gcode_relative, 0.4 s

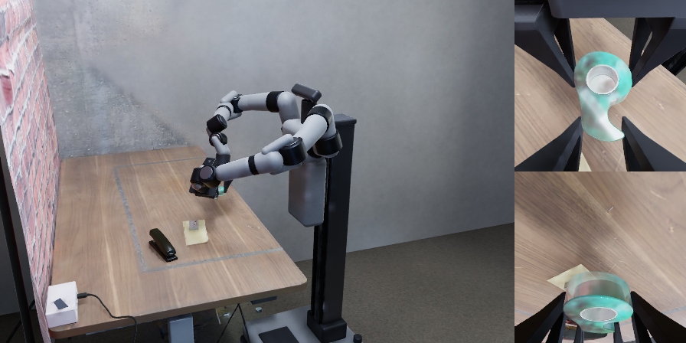R 390 -36 105, 24 24 -94, -71 71 0, 51. L 427 0 105, -54 -54 -64, -71 71 0, 33. Base. Camera 933 1643 819, -36 -87 -34, -92 39 0

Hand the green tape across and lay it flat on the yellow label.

T1 G91 G1 X-0.4 Y0.4 Z0.3 A0.1 B0.1 C0.1 S43.4
T2 G91 G1 X-0.4 Y0.4 Z0.6 A0.3 B-0.1 C0.1 S21.9
